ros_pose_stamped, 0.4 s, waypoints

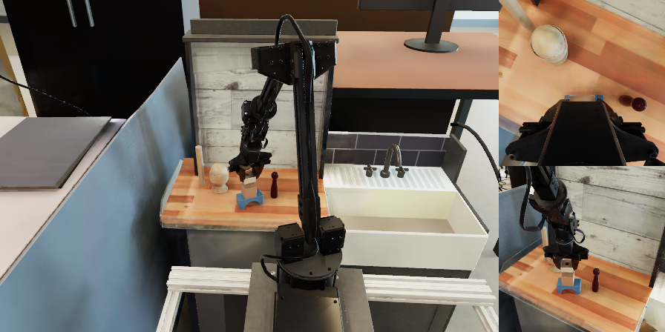R 311 122 90, 30 15 -94, 46 -89 0, 29. Camera -417 47 569, 84 8 -53, 9 -100 0
pose: {position: {x: 0.3110, y: 0.1219, z: 0.0902}, orientation: {x: -0.957, y: -0.232, z: -0.168, w: 0.040}}
gripper: {position: 0.0293}

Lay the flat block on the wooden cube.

pose: {position: {x: 0.3087, y: 0.1204, z: 0.0880}, orientation: {x: -0.958, y: -0.232, z: -0.164, w: 0.039}}
gripper: {position: 0.0000}
